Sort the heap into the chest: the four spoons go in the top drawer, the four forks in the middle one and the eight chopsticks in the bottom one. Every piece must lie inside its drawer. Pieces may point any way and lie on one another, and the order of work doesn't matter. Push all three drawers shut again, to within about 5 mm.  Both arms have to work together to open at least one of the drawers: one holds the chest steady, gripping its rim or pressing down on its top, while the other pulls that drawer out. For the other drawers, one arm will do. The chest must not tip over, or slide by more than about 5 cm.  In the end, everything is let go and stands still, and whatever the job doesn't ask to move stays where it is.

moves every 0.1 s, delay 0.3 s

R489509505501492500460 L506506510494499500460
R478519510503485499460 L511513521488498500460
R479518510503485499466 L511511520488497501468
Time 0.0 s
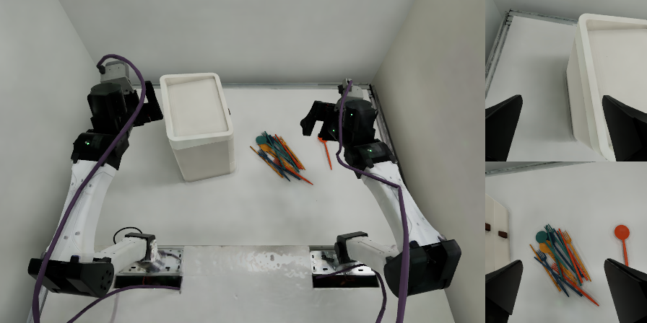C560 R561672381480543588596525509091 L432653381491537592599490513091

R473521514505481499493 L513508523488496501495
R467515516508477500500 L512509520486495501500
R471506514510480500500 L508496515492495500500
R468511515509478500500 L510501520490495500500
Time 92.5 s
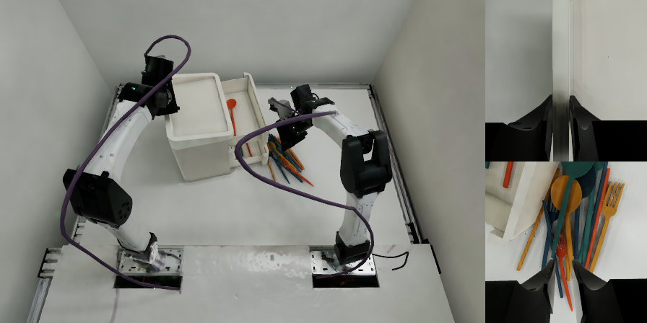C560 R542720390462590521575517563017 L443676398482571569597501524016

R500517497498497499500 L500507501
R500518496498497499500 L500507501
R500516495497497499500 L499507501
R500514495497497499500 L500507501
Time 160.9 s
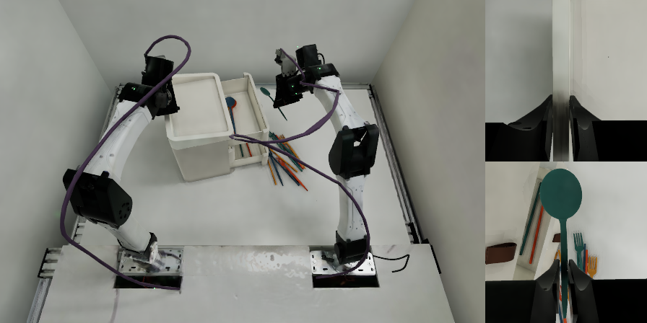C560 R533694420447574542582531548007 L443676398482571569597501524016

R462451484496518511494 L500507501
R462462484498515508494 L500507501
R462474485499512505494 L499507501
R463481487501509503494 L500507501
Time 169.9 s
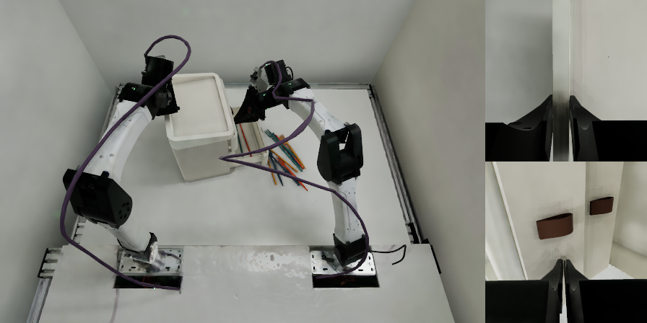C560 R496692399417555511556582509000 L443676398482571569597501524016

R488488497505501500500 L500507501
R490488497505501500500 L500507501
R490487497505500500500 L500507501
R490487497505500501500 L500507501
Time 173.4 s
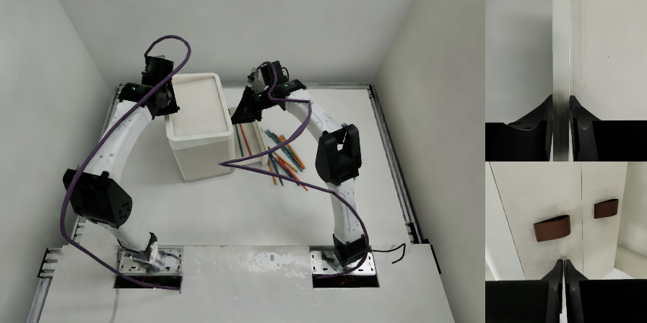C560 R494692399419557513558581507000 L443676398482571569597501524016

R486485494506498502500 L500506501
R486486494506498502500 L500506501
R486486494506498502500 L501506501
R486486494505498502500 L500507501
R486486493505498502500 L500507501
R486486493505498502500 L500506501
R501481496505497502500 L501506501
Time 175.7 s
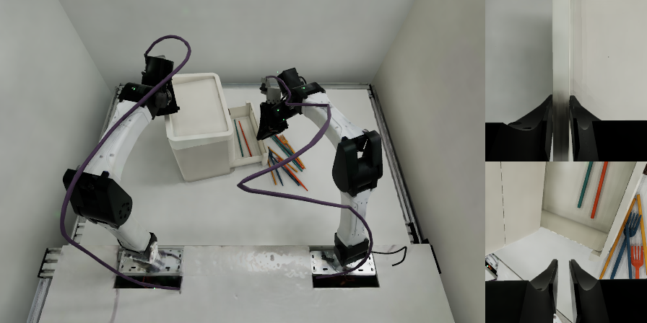C560 R520701387442580516578549539011 L443676398482570569597501524016

R542525493519489475500 L501506501
R537527496517491478500 L500507501
R532527499515492482500 L500506501
R525524503512494485500 L500506501
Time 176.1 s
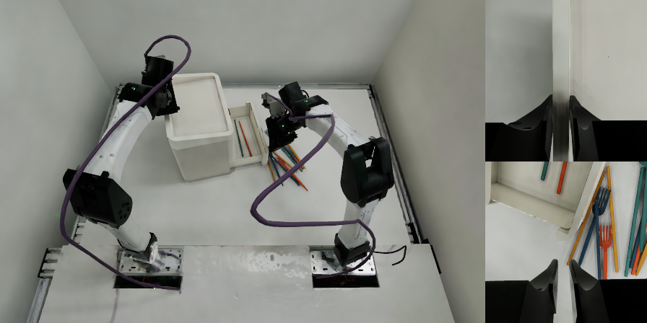C560 R530710381458589520582527551011 L443676398482570569597501524016

R520518506510496489500 L501506501
R514514506508497492500 L501507501
R511511506507498494500 L501506501
R509510505506499495500 L500506501
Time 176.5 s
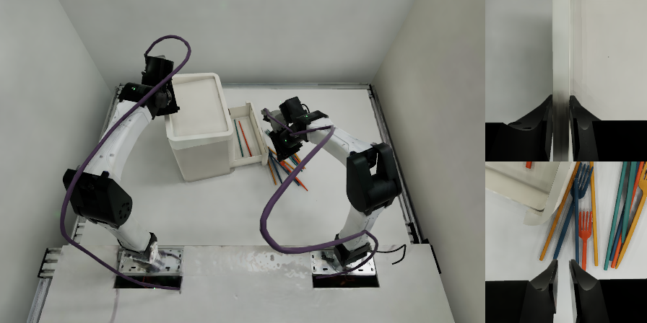C560 R537719378470592526580510559011 L443676398482570569597501524016

R508510504504499496500 L500506501
R508510503504499496500 L500507501
R508511502503499496500 L500506501
R509513501502499496500 L500507501
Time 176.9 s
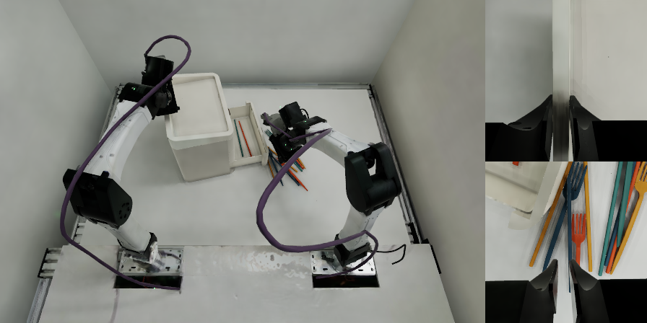C560 R538722378472591529579505561011 L443676398482570569597501524016

R509512500501499496500 L500506501
R508510501501500496500 L501506501
R509509500501500495500 L501506501
R509508499500500495500 L501506501
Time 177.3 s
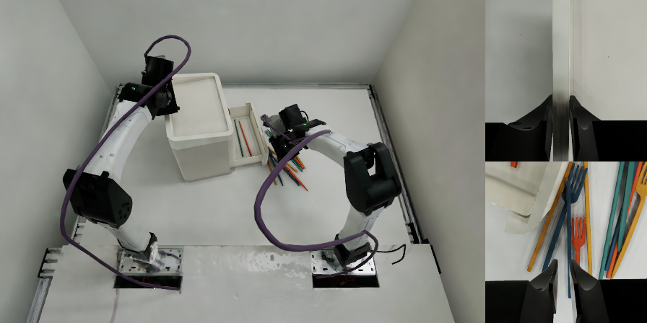C560 R538724379471591531579505561011 L443676398482570569597501524016

R509509498500500495500 L500506501
R509509498499500495500 L500506501
R509509498499500495500 L500506501
R510508498499500495500 L501506501
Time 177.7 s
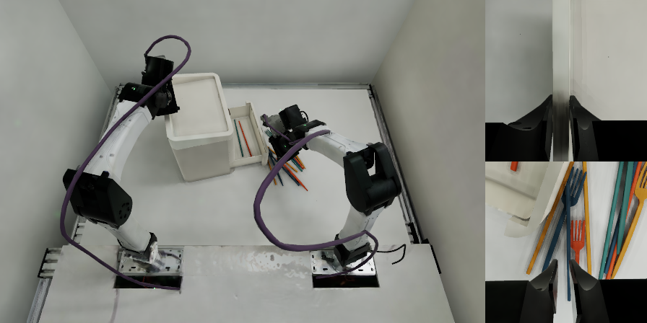C560 R538724380470590532579504561011 L443676398482570569597501524016

R510508498499500495500 L501506501
R510508498499500495500 L501506501
R510508498499500495500 L500507501
R510508498499500495500 L500506501
R509508498499500495500 L500507501
R507508497499500496500 L501506501
R506507497499500497500 L501506501
R504506497 L501506501
R503505498 L500506501
R502503499 L500506501
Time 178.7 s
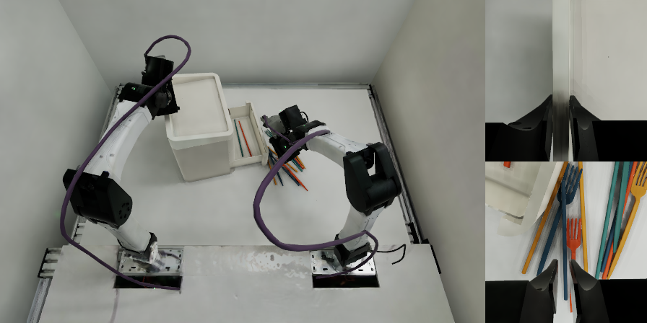C560 R539725380473591532579502561011 L443676398482570569597501524016

R502504499 L500506501
R502503499 L501507501
R502503499 L500506501
R501503499 L500506501
R501503499 L500506501
R502504499 L501506501
R502503499 L501506501
R501503499 L500506501
R504507494 L500507501
R507509491 L500506501
R508510488 L501506501
R507505491 L501506501
R504498498 L501506501
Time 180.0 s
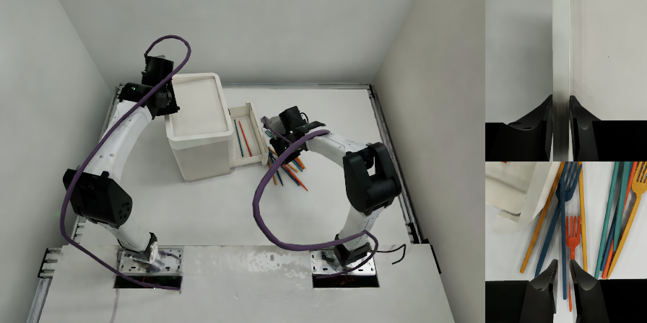C560 R540727378474591531579501562011 L443676398482570569597501524016

R501495503504500502500 L500506501
R500496506504500502500 L500506501
R500498506504500502500 L500506501
R501501505503500502500 L500506501
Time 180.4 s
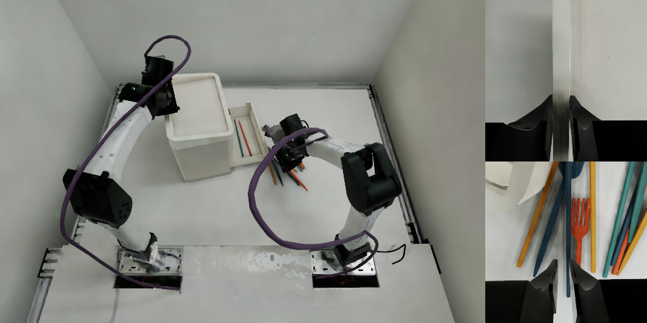C560 R542731374476593528579502562011 L443676398482570569597501524016

R501500503 L500506501
R501499503 L500507501
R501498503 L501507501
R501498503 L501506501
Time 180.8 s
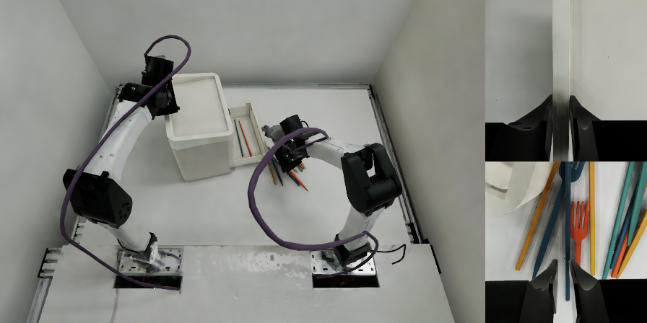C560 R542732375475592529578501562011 L443676398482570569597501524016

R501497503 L501506501
R501497502 L500506501
R501497502 L500506501
R501497502 L500506501
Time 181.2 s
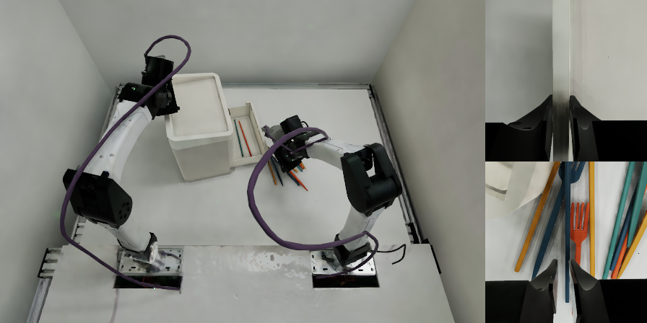C560 R542732375475592530578501562011 L443676398482570569597501524016

R501497502 L501506501
R501497502 L501506501
R501497502 L500506501
R501497502 L500506501
R501498502 L500506501
R500498501 L501506501
R499498500 L501506501
R499498500 L500506501
R499497500 L500506501
R499497500 L500506501
R499498500 L501506501
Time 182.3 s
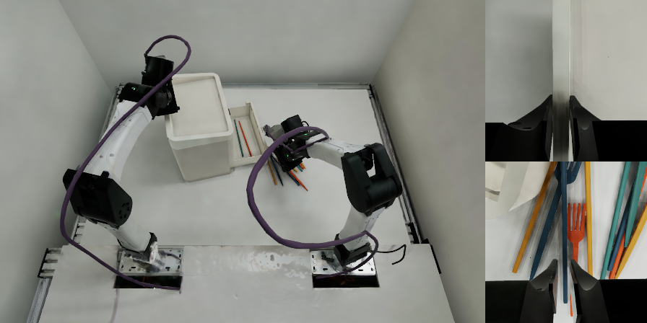C560 R543732375475592531579501562011 L443676398482570569597501524016

R499498500 L501506501
R499497500 L500506501
R499497500 L500506501
R499497500 L500506501
R499497500 L501506501
R499497500 L501506501
R499500500 L500506501
R499503500 L500506501
R499506500 L500506501
R499509500 L501507501
R499508500 L501506501
R499510501 L501506501
R499512500 L500506501
R499512500 L500507501
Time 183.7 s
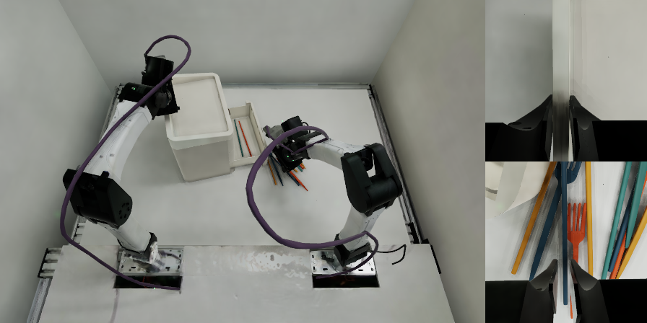C560 R543733375475592531578501562011 L443676398482570569597501524016

R500515499 L500506501
R500516499 L500506501
R500517499 L500506501
R500519498 L501506501
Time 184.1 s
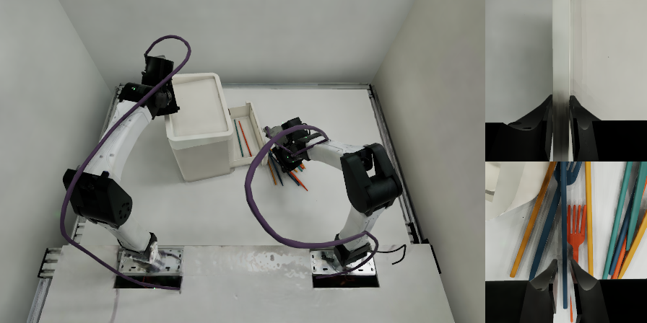C560 R542734376474591533578500562011 L443676398482570569597501524016

R500520498 L501506501
R500519498 L501506501
R500516498 L500506501
R500513498 L500506501
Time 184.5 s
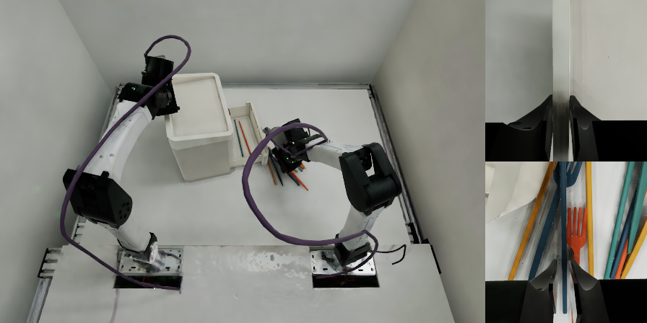C560 R542736376474591533578500562011 L443676398482570569597501524016

R500514497497500499500 L500506501
R501513496497500499500 L501506501
R500500500500500500500 L501506501
R500500500 L501506501
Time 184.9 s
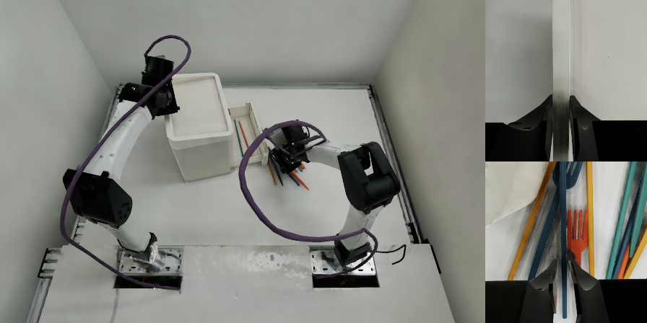C560 R542737376473590534578500562011 L443676398482570569597501524016

L500506501
L500507501
R500501499500500500489 L500506501
R500501499500500500489 L501506501
R500501499500500500495 L501506501
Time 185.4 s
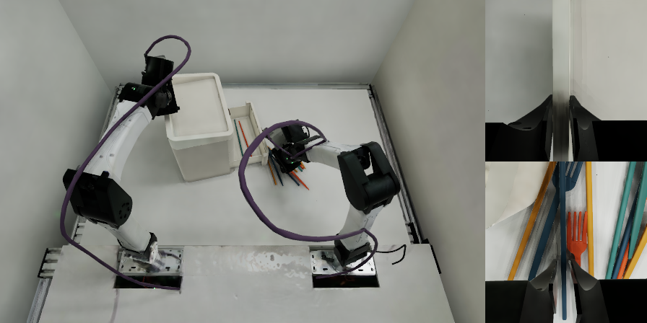C560 R542737377473590534578500562011 L443676398482570569597501524016

L501506501
L500506501
L500507501
R502491500 L500506501
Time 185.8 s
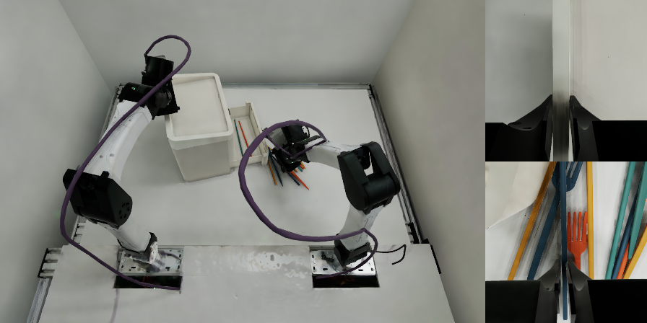C560 R542737377473590534578500562004 L443676398482570569597501524016

R504481500 L500507501
R508470501 L500506501
R510458503 L500506501
R506449506 L501506501
R501445506 L501506501
R499459502 L501506501
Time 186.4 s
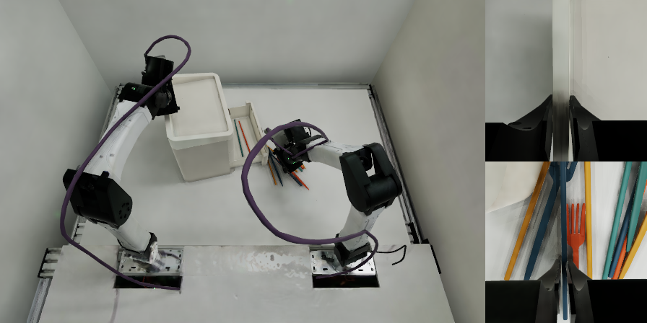C560 R544735376474591533579500562004 L443676398482570569597501524016

R499475498 L500506501
R500488496 L500506501
R500492497 L500506501
R499491500 L501506501
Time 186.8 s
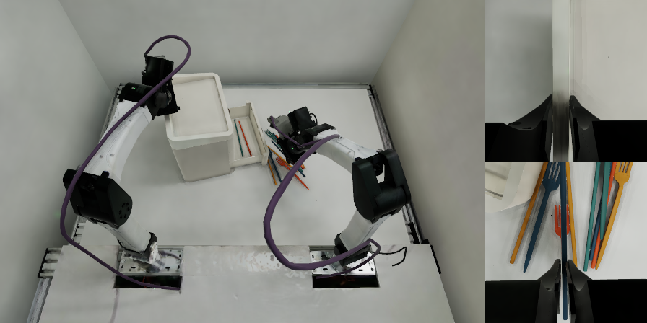C560 R545722378474589536579498561004 L443676398482570569597501524016

R498490502 L501506501
R498490503 L500506501
R498490504 L500506501
R497490504 L500506501
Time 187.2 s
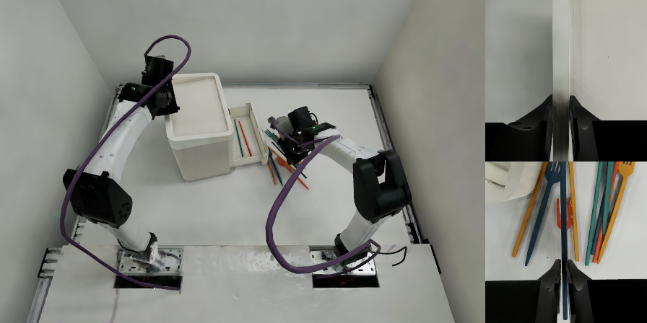C560 R546722377474591534579499562004 L443676398482570569597501524016

R498491504 L501507501
R497491504 L500506501
R498493502 L500506501
R498494502 L500506501
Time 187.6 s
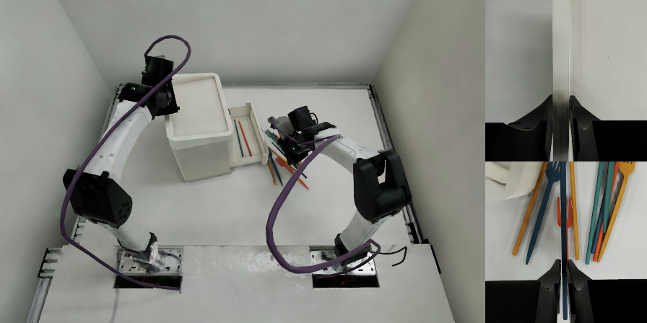C560 R546722377474591533579500562004 L443676398482570569597501524016

R498493503 L501506501
R498493503 L501506501
R498493503 L501506501
R498493503 L500506501
R498494503 L500506501
R498494503 L500506501
R499496501 L501507501
R500497500 L500506501
R500497500 L500506501
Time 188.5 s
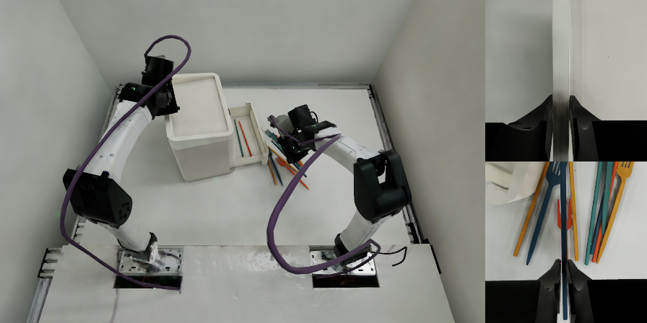C560 R545721377474590534578500562004 L443676398482570569597501524016

R500497500 L500506501
R500497500 L501506501
R500497500 L501506501
R493494514498504503497 L500506501
R487491527497508505497 L500506501
R481489539495512507497 L500507501
R485501528493512506497 L501506501
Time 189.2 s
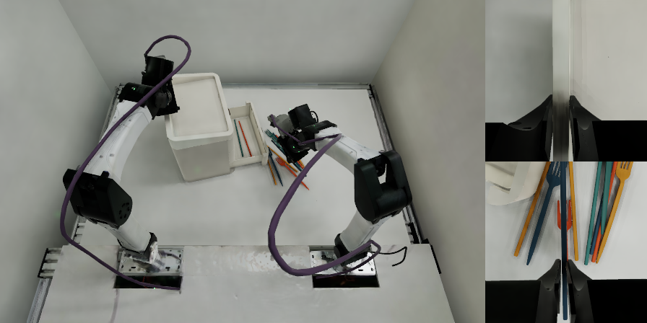C560 R545720377473590534578500562004 L443676398482570569597501524016

R486509522489513506497 L501506501
R486510520487514506497 L501507501
R482505530488516507497 L500507501
R485506524490513506497 L500506501
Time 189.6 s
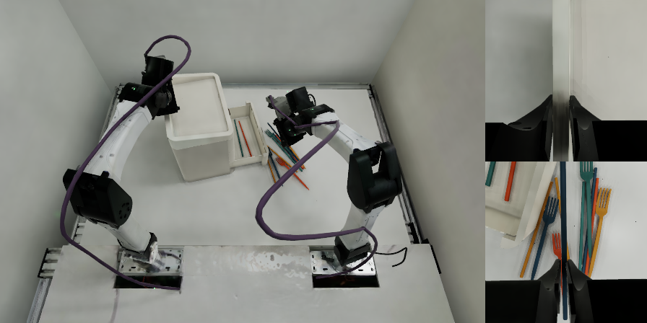C560 R540712390470587539582504557004 L443676398482570569597501524016

R485508522489514506497 L500506501
R484508521488514507497 L500506501
R480506530487516508497 L500506501
R484510522489513506497 L500506501
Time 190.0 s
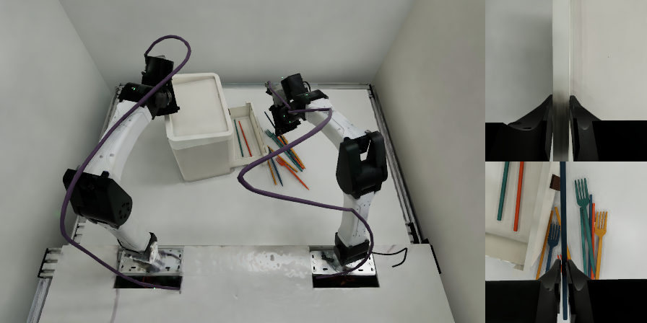C560 R535710400468587538587512547004 L443676398482570569597501524016

R478514514488513505497 L501506501
R471516506487512504497 L501506501
R462514509488512505497 L501506501
R454518501490509503497 L500506501
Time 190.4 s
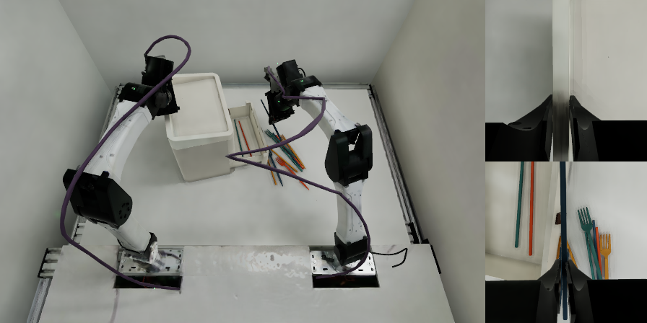C560 R530706410466586538591520537004 L443676398482570569597501524016

R451524488490506501497 L500506501
R452526481491505499497 L500506501
R457534484493505498497 L501506501
R463543489495505497497 L501506501
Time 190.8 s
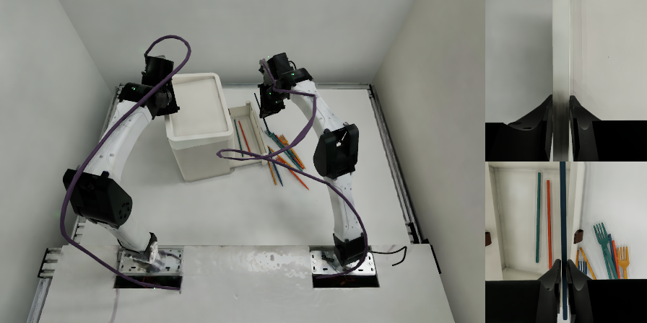C560 R520705415463585538592527528004 L443676398482570569597501524016

R474545495496506497497 L501506501
R483553500497506497497 L500506501
R489557502497505497497 L500506501
R492556503498505497497 L500507501
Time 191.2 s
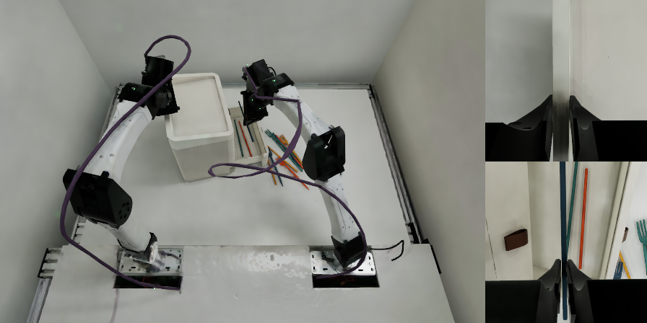C560 R506708409461586533591530528004 L443676398482570569597501524016

R492548503499504497497 L501506501
R491542503500503498497 L501506501
R492539503500503498497 L501506501
R494539501499503497497 L500506501
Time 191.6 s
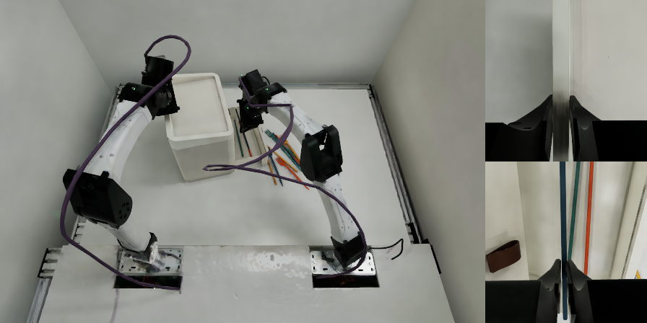C560 R504717408463587532592530525004 L443676398482570569597501524016

R495538500498503497497 L500506501
R496537500498503497497 L500506501
R496538498498503497497 L501506501
R497539497498503496497 L501506501
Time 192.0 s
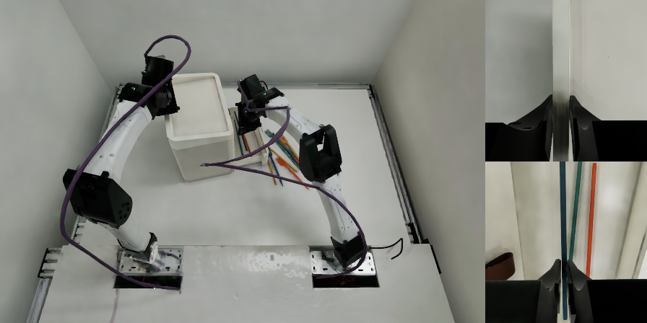C560 R502721409462586533592530526004 L443676398482570569597501524016

R497537497498502496497 L501506501
R496532498498502497514 L500506501
R497529498498502497513 L500506501
R498529497498502497511 L500506501
